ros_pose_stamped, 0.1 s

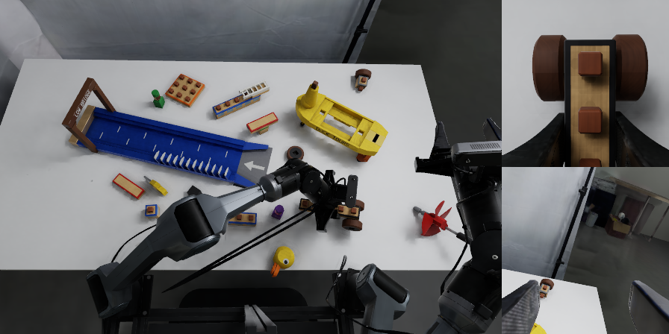R 249 -375 405, 97 -16 -16, -11 -94 32, 65. L 199 -249 55, -15 -56 -81, -97 25 0, 31. Camera -6 2 851, 38 -2 -92, -1 -100 2
right_pose: {position: {x: 0.2490, y: -0.3746, z: 0.4055}, orientation: {x: 0.758, y: 0.064, z: 0.629, w: 0.160}}
right_gripper: {position: 0.0648}
left_pose: {position: {x: 0.1987, y: -0.2489, z: 0.0548}, orientation: {x: 0.582, y: -0.753, z: 0.188, w: 0.242}}
left_gripper: {position: 0.0313}

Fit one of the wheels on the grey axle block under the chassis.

right_pose: {position: {x: 0.2478, y: -0.3737, z: 0.4123}, orientation: {x: 0.754, y: 0.063, z: 0.634, w: 0.162}}
right_gripper: {position: 0.0653}
left_pose: {position: {x: 0.1991, y: -0.2480, z: 0.0546}, orientation: {x: 0.583, y: -0.753, z: 0.186, w: 0.242}}
left_gripper: {position: 0.0000}
